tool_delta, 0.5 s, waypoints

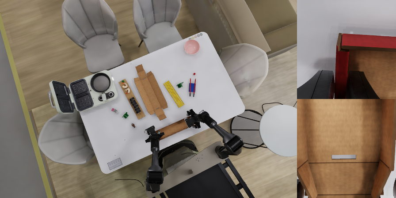R 332 1468 41, -19 98 -9, -41 0 91, 82. L 36 1471 -91, 1 100 -2, 92 0 40, 9. Camera 1497, -1 99 15, 100 1 0

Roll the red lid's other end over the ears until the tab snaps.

R499499497500500500465 L503497502501501499491
